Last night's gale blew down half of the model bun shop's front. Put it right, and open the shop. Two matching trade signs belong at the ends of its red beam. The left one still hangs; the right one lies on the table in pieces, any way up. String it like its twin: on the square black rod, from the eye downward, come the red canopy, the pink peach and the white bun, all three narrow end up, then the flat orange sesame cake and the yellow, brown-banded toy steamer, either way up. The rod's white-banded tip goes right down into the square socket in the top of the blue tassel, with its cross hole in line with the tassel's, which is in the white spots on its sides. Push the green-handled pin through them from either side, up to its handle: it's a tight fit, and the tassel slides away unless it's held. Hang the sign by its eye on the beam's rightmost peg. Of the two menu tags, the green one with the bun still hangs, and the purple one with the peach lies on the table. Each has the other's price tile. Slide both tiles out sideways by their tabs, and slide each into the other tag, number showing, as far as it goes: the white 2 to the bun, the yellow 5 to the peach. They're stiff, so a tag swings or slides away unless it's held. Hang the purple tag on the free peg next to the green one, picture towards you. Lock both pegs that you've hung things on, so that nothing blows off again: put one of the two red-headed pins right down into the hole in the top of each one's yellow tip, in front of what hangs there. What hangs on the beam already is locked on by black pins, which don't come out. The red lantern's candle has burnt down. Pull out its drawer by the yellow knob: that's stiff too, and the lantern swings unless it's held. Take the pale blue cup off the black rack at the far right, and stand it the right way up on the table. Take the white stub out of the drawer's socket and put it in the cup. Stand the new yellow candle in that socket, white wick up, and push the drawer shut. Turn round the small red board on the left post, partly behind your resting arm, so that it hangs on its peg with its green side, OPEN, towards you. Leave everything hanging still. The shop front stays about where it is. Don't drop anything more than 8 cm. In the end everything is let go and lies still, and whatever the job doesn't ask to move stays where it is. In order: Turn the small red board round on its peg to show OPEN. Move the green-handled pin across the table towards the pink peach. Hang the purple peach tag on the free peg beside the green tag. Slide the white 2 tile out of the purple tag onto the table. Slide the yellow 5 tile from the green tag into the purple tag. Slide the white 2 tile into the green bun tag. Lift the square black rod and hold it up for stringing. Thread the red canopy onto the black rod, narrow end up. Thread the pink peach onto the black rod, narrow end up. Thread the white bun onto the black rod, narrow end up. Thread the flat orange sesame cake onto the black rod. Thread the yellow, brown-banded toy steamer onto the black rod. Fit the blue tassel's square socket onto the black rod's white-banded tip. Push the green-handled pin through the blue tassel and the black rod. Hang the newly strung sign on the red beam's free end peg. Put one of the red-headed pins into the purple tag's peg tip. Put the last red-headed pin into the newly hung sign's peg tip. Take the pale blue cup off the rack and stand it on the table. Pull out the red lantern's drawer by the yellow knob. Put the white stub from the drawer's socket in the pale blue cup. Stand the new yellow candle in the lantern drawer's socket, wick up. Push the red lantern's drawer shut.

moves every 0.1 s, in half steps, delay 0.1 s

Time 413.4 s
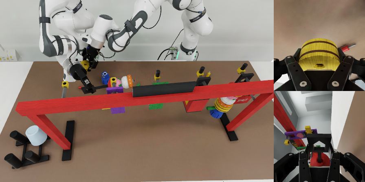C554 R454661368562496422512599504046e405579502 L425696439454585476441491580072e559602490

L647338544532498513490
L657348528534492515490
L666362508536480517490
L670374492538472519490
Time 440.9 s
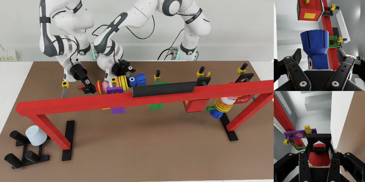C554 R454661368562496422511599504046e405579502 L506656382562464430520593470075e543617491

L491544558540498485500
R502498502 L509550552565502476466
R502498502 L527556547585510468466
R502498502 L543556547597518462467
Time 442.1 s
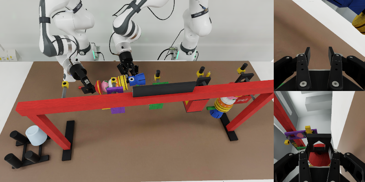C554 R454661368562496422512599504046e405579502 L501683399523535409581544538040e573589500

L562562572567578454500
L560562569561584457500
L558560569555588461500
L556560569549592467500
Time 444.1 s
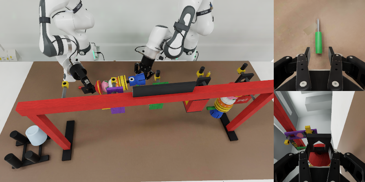C554 R454661368562496422512599504046e405579502 L511708420467585459578500438040e595582498

L502490500
L502492502
L502494502
L502496502
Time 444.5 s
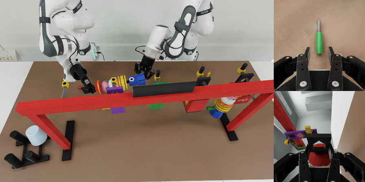C554 R454661368562496422512599504046e405579502 L511707420466585459578501438040e595582499

hold
hold
hold
hold
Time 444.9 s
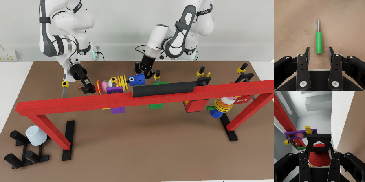C554 R454661368562496422512599504046e405579502 L511707420466584459578501438040e596582499

hold
L498508494
L494514492500498500500
L488530484500494498500
L483546478500490498500
L475552469500490498500
L471556463500492498500
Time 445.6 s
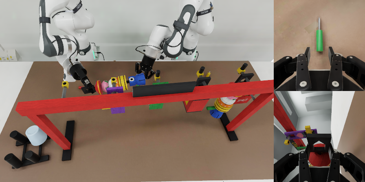C554 R454661368562496422512599504046e405579502 L512708420467584458579500439040e595582498

L471550465
L473544471
L474536479
L476530483
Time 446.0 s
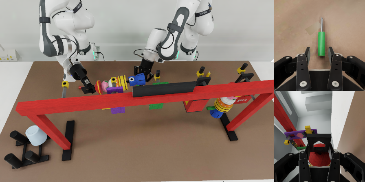C554 R454661368562496422512599504046e405579502 L511713417469585457581499441040e590584495

L478526487
L480522490
L480522490
L480520492
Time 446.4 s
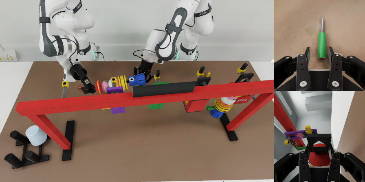C554 R454661368562496422512599504046e405579502 L510714417470585456581499441040e589585494

L480522492502500502460
L482522492502500502460
L486520494502500502461
L492516496502500500476
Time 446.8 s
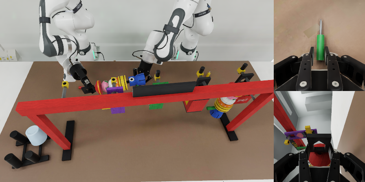C554 R454661368562496422512599504046e405579502 L508715416469584456581499441020e587586493

L500510500502500500485
L506512504502498498485
L508500506502498498485
L508490506
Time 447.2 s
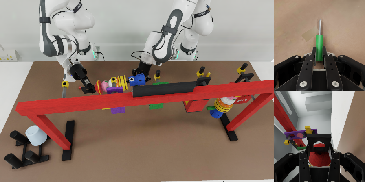C554 R454661368562496422512599504046e405579502 L507715415468584456581500441015e585587492

L508466508502496500490
L510444512502492502490
L510400518506476512490
L515360524507460522490
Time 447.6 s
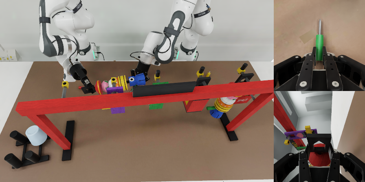C554 R454661368562496422512599504046e405579502 L504714414468585458583504444015e586586493

L517322530513436536490
L523300537519418548490
L523294531527402561490
L519298526532392569490
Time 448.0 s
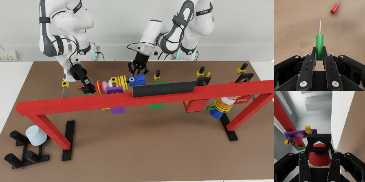C554 R454661368562496422512599504046e405579502 L501689414465581452594529481015e598581503

L518312512536390575490
L514324498538388579490e574496588
L512334480538390581490e546500575
L513342464538390583490
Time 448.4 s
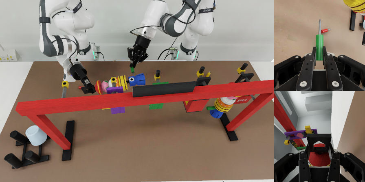C554 R454661368562496422512599504046e405579502 L500666413462576447574559532015e609580512

L513350450540392585490
L513356444540394587490
L512362436542396587490
L512368430544398589490
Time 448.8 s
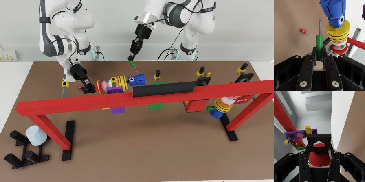C554 R454661368562496422512599504046e405579502 L498646404460570441512568572015e609580516

L508382414544402593490
L502394400546404595490
L499424392542416589490
L495446390538424583490
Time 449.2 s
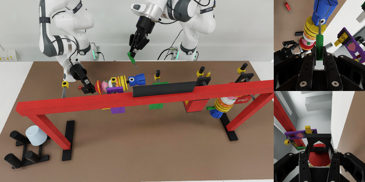C554 R454661368562496422512599504046e405579502 L499629391459564435445540574015e606580516

L492478410528444565490
L494502432521460549490
L497520464511478528490
L500528486504490514490
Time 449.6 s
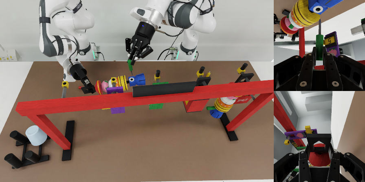C554 R454661368562496422512599504046e405579502 L498629377459561432417506556015e600580508

L504518502500496506490
L510510508
L514498512
L516490512
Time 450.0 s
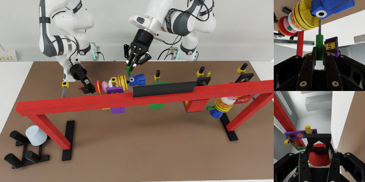C554 R454661368562496422512599504046e405579502 L497634375458561433415500553015e598581504

L516486512
L514484512
L514484512
L514484512
L516486512
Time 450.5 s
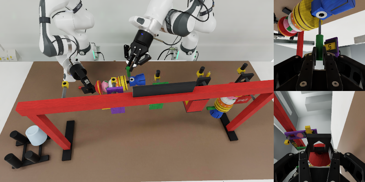C554 R454661368562496422512599504046e405579502 L497634375458560432415500553015e598581504

L516488514
L516490514
L512492512
L508496508
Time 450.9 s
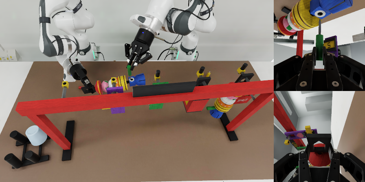C554 R454661368562496422512599504046e405579502 L498633376458559431416502553015e598581506

L504500504
hold
L498504496
L498502496
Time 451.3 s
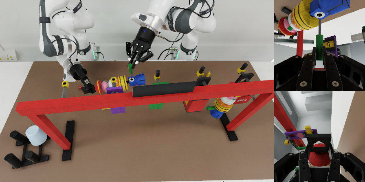C554 R454661368562496422512599504046e405579502 L499632377458559431415502553015e599580507

L498502496
L498502496
L498502496
L498502496
L496502496
L496502496
L500502498
L502502502502500502490
L504504502502500504490
L504504502504500506490
L504504504504500504490
L502504504
L498504506
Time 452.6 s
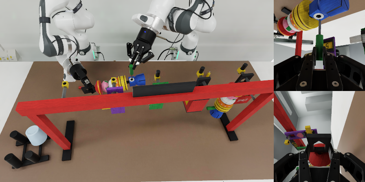C554 R454661368562496422512599504046e405579502 L500633377458560432415500552015e599580507

L498506506
L498508508
L498510506
L498510506
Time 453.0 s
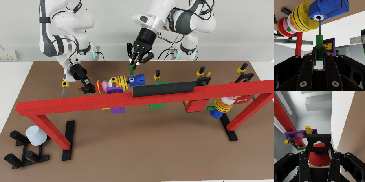C554 R454661368562496422512599504046e405579502 L500634377458560432415500552015e599580507

L496510504
L496510504
L496508504
L496510504
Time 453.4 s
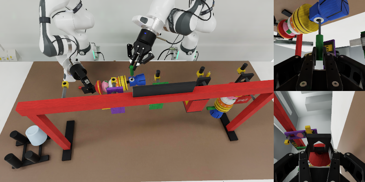C554 R454661369562496422512599504046e405579502 L500635377458561432415500552015e599580507

L496510502
L496508502
L496508502
L496506502
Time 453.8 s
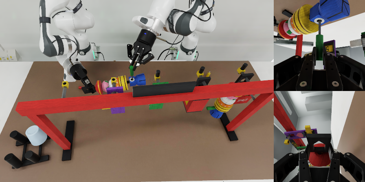C554 R454661369562496422512599504046e405579502 L500636378458561432415499552015e599580507

L496506500
L496504500
L498504500
L498504498
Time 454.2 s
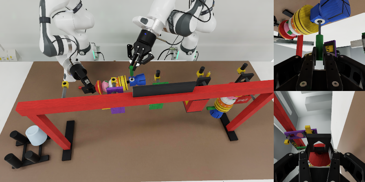C554 R454661369562496422512599504046e405579502 L500636378457560432415499553015e599580507

L498502498
hold
hold
hold
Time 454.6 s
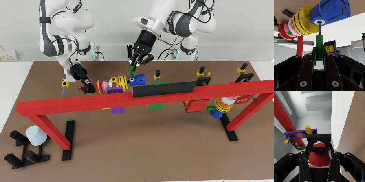C554 R454661369562496422512599504046e405579502 L500637378457560432415499553015e599581507

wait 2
L500496500504500498490
L500496502508500496490
L500492502514500492490
L500488502520498488490
L500486504524498487490
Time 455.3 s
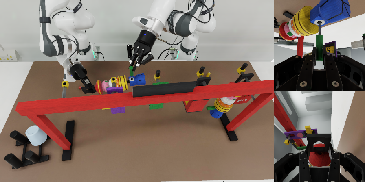C554 R454661369562496422512599504046e405579502 L500637378458563434415499553015e599581507

L500482504526500487490
L500484502524500489490
R496504498 L502486502522500489490
R496504498 L500490500516500492490
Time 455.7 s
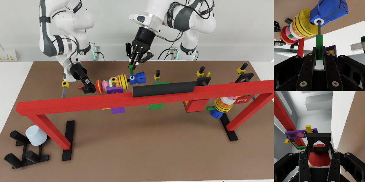C554 R454660369562495422512599504046e405579502 L500635379463572441415499553015e599581506

L498494500510500496490
R504502500 L494496500506502500490
R508502502 L492500502
R510502502 L492498502
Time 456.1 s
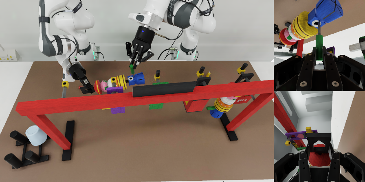C554 R453660368561496421512599504046e405578502 L501634379465575444415499553015e598581505

R510502502 L494496502
R510502502 L496496502
R510502502 L498496500
R508502502
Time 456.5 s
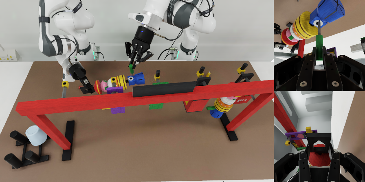C554 R453660368561496421512599504046e405578502 L500634379464576445415498553015e598581505

R508502502
R504502500
hold
hold
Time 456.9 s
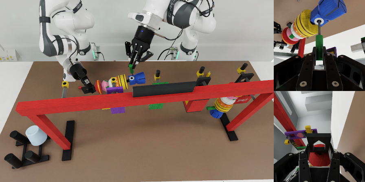C554 R454661369562496422512599504046e405579502 L500634379464576445415498553015e598581505

hold
L500500502496500502490
L500500502492500504490
L500498504486500510490
L502500506480500512490
L506504510480500512490
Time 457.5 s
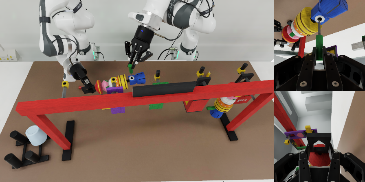C554 R454661369562496422512599504046e405579502 L499633378462573443416498554015e598581505

L514504514480498510490
L518500516486496508490
L522496517490496504490
L522494519494496502490
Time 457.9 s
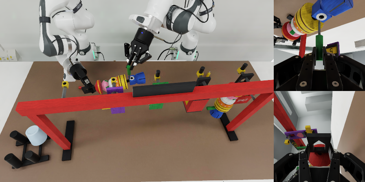C554 R454661369562496422512599504046e405579502 L497635377458567439416498555015e598581505

L522492519496496502490
L522492519496496502490
L520494516
L514498514
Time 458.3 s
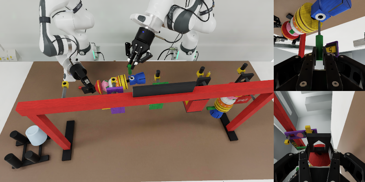C554 R454661369562496422512599504046e405579502 L499634378458566438416498554015e599581506

L506500508
hold
L496502498
L494502494
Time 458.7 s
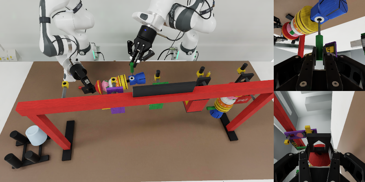C554 R454661369562496422512599504046e405579502 L501633380459566437416498554015e601580509

L494500494
L494500494
L494500494
L494500494
L494500494
L494500494
L494500494
L496500496
L496500496498500500490
L494500494
L494502494496500500490
L496502494
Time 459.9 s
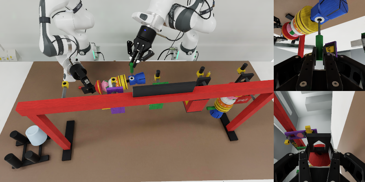C554 R454661369562496422512599504046e405579502 L500634380459565436416499554015e600580509

L498502496
hold
hold
hold
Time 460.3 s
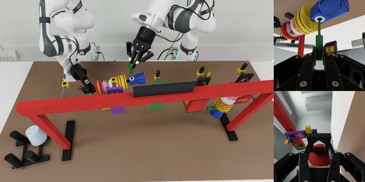C554 R454661368562496422512599504046e405579502 L500634379459564436416499554015e600580508

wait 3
L502500500
L502502500
L502506500
L502508500498500500490
L502512500
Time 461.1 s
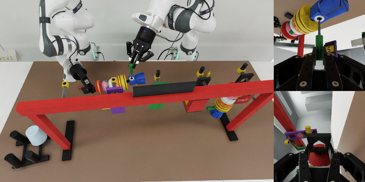C554 R454661368562496422512599504046e405579502 L500634379459564435416500554015e600580508

L502516502
L502520504
L502520504
L504518506
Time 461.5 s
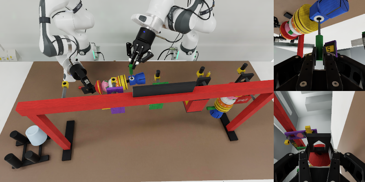C554 R454661368562496422512599504046e405579502 L500635379459564435415500553015e599580507

L504516506
L504514506
L504512506
L504512506
